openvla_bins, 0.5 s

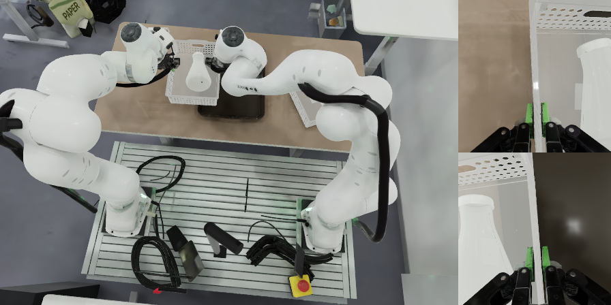R -41 -352 1245, -15 1 99, 98 12 15, 9. L -244 -353 1239, 17 3 99, 99 0 -17, 9. Camera 1137, 2 -36 -93

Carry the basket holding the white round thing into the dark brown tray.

187 131 129 128 128 128 0 187 132 129 128 128 128 1
